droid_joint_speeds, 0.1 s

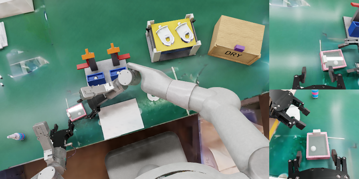R joints 47 4 -78 -47 29 -2 46, 394 185 32, -10 85 -51, 99 11 -1, 70. L joints -46 78 108 -118 -84 -21 32, 350 283 56, 75 -13 -65, -4 -99 16, 54. Camera 173 37 1036, 22 -8 -97, -33 -94 0

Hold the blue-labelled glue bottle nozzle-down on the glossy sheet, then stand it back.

[0.05, 0.42, 0.14, -0.65, 0.17, 0.41, -0.04, 0.01, 0.23, 0.06, 0.15, 0.41, 0.28, -0.69, -0.61, 0.23]
